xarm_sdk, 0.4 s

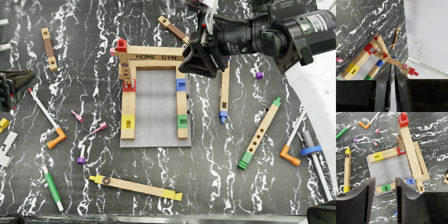R 355 -55 303, 14 85 -50, 97 -21 -10, 31. L 329 269 256, 81 -10 -57, 56 -13 82, 0. Camera 61 -27 803, 34 0 -94, 4 -100 2
right.set_servo_cartesian([355.3, -55.5, 302.9, -168.8, -59.3, 68.0])
right.set_gripper_position(290)
left.set_servo_cartesian([328.6, 269.0, 255.6, 125.1, -2.8, 81.2])
left.set_gripper_position(0)

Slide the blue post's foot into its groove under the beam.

right.set_servo_cartesian([390.4, -120.0, 255.1, -178.7, -50.2, 52.0])
right.set_gripper_position(280)
left.set_servo_cartesian([328.7, 268.9, 255.8, 125.1, -2.8, 81.1])
